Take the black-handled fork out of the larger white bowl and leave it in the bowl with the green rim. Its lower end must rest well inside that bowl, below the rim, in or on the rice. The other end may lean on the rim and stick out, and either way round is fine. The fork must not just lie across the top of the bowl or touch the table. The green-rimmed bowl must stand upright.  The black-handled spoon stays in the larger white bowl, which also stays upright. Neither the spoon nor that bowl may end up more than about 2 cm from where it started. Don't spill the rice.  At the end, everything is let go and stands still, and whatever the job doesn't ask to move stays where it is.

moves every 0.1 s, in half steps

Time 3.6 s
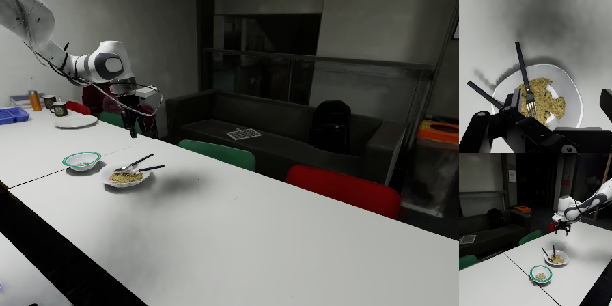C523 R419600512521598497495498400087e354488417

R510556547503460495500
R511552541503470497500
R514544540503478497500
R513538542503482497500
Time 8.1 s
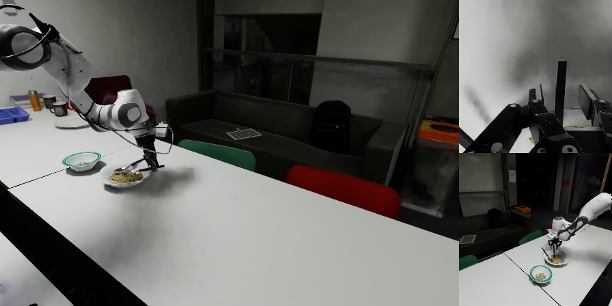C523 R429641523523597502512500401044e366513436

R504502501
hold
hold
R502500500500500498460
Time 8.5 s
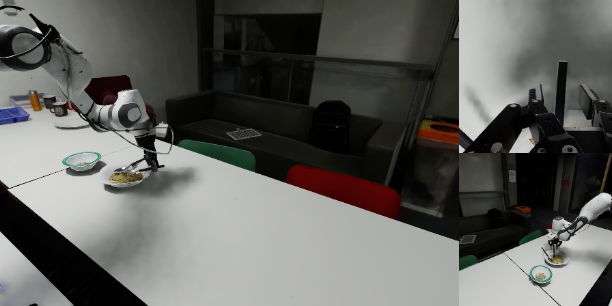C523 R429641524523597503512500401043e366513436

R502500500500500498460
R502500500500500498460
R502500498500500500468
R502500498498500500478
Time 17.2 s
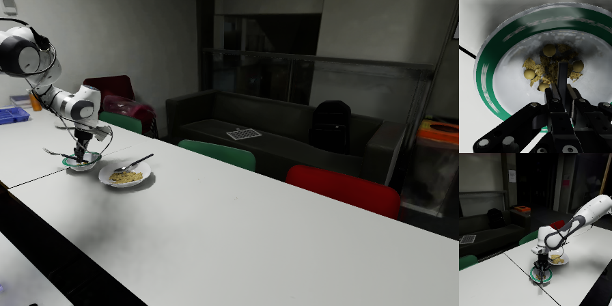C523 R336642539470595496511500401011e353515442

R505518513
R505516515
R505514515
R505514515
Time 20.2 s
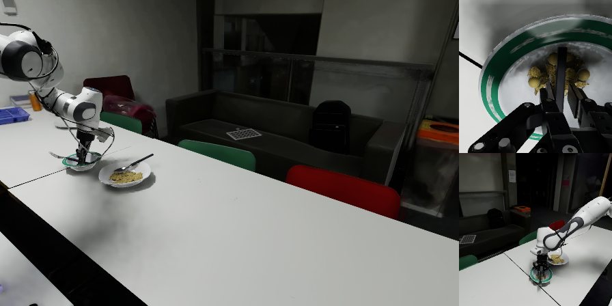C523 R337644541470595496512499401022e353518443

R496500501
R496500501
R498482500
R498464500
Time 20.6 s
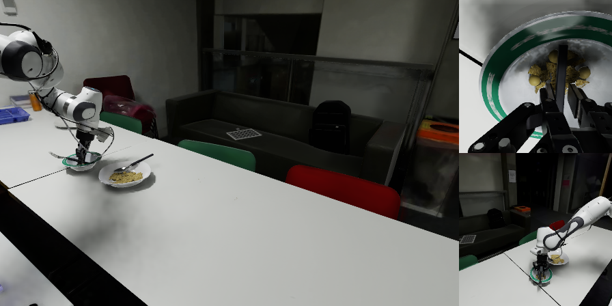C523 R337644541470595496512499401022e353517443

R502434500500500500508
R502410498500500500508
R505394497500500500529
R505386495500502500523
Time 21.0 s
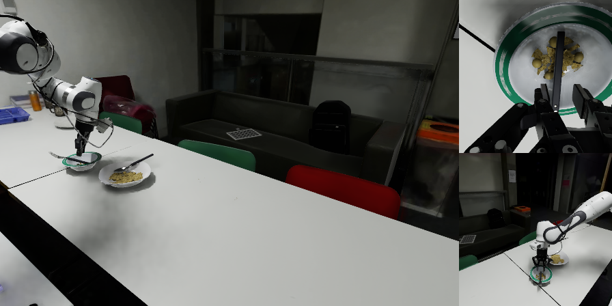C523 R337631542470595496513500401038e353512440

R506390493500504500540
R506398493500504500532
R504414491500504500536
R504428491500504502526
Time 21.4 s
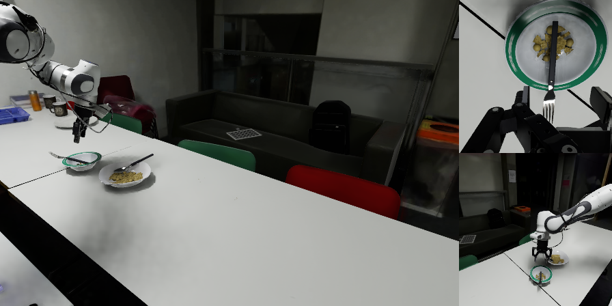C523 R339616543471596496513500401074e352505436

R500456492498504502518
R497478493498504502508
R495494497
R492502498
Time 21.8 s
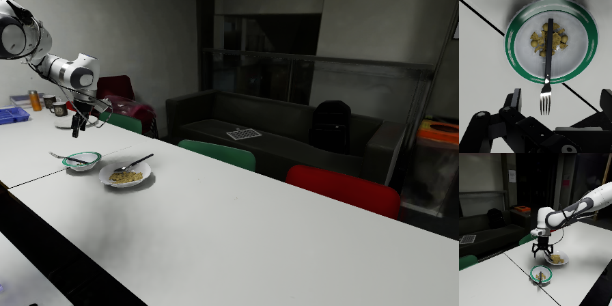C523 R340611542471596496514499401087e352503434

R494504499
R494504501
R494504501
R494502501
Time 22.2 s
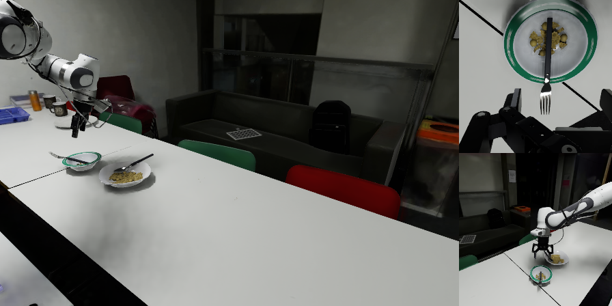C523 R339612541471595495512499401087e352503434

R496502501
hold
hold
hold
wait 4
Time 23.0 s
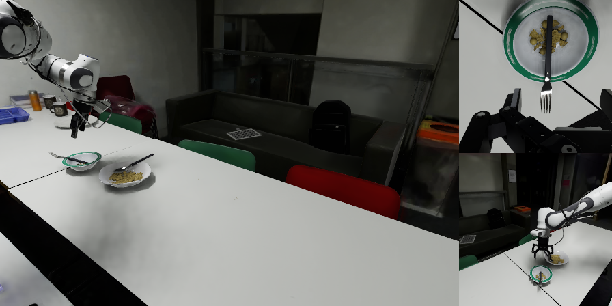C523 R339612541470595496512499401087e352503434

hold
hold
hold
hold
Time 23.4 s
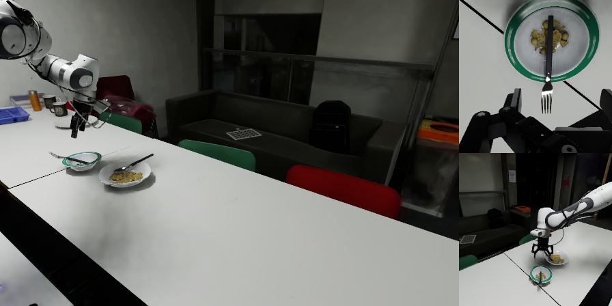C523 R338612542470595496512499401087e352503434

hold
hold
hold
hold
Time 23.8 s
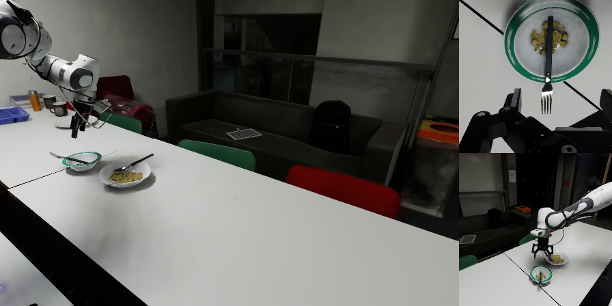C523 R339612542470595496512499401087e352503434

hold
hold
hold
hold
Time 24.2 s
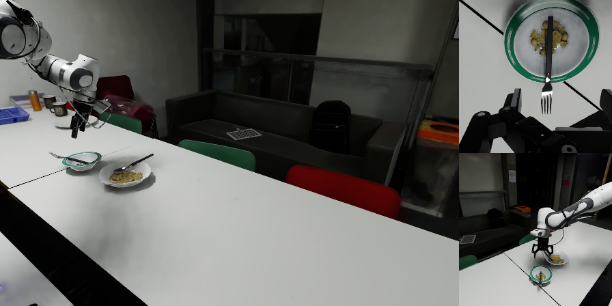C523 R339612542470595496512499401087e351503434

hold
hold
hold
hold
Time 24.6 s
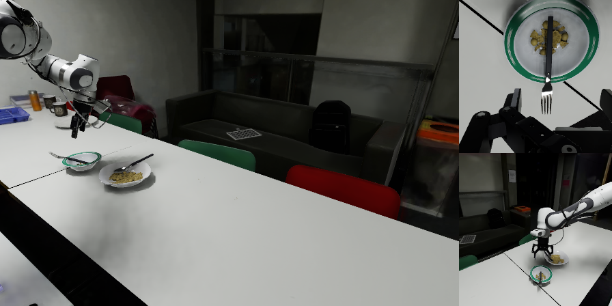C523 R339612542470595496512499401087e351503434

done
